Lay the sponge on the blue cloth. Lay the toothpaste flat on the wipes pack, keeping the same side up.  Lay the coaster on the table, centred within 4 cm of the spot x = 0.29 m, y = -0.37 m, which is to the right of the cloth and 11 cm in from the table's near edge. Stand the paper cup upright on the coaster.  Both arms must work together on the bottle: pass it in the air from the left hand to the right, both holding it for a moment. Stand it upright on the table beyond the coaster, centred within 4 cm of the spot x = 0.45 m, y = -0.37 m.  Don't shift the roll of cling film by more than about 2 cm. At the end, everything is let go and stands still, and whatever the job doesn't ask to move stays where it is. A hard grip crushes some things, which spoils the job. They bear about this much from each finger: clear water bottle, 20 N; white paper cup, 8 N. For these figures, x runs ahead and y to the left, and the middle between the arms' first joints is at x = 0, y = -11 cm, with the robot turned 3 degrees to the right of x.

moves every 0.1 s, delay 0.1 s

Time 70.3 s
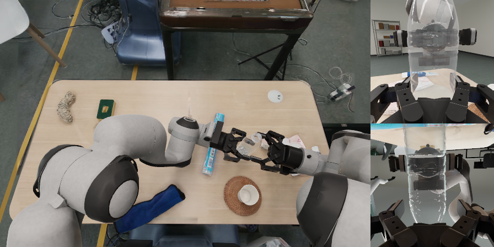C566 R561673306405500532468498405085e570576243 L568689304594500466466500406053e453602265

R488507509503502499500
R489505508503502499500
R489505508503502499500
R488504508502502499500
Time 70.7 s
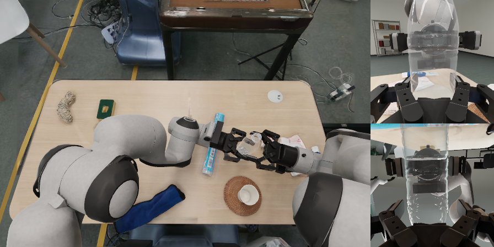C566 R558674307405500532468498405085e569577243 L568689304594500466466500406053e453602265

R487504508502502499500
R487503508502502499500
R490503508502502500500
R493502507502502500500
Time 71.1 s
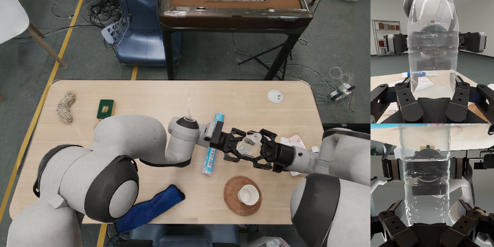C566 R555674308405500532468498405085e568576243 L568689304594500466466500406053e453602265

R495503506502502500500
R496503505502503499500
R497503505502503499500
R497503505502502499500
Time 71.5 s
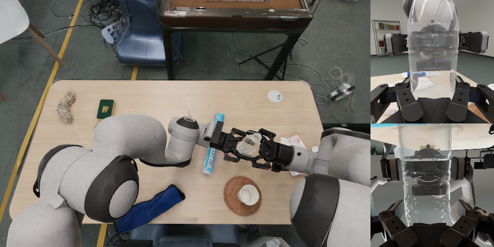C566 R555674308406500533467498406085e567576243 L568689304594500466466500406053e453602265

R496502504
R497502503
R498502502
hold
